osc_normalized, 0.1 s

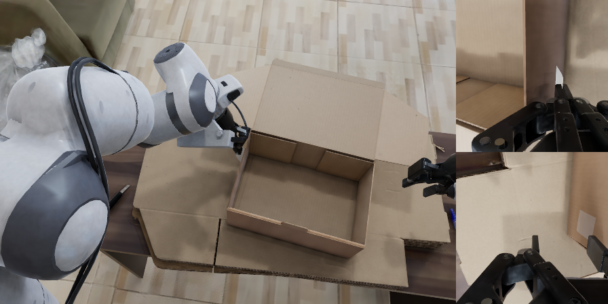R 427 -338 198, 4 32 -95, 14 94 32, 55. L 504 84 134, -8 -43 -90, 13 89 -44, 2. Camera 59 49 966, 46 6 -89, 14 -99 0

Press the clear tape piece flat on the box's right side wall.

[-0.004, -0.005, 0.028, -0.017, 0.004, -0.003, -0.66, 0.001, -0.006, -0.002, 0.000, 0.000, 0.000, 1.00]
